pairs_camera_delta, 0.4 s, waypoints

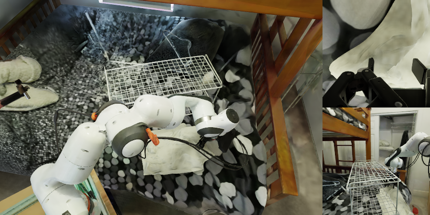R 211 190 1149, -25 46 85, -53 68 -52, 61. Camera 1146, 0 -59 -81

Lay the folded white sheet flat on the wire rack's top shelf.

position x=+7 y=+4 z=+11 rotation rx=+1.1 ry=+0.7 rz=+0.1 grip=-45
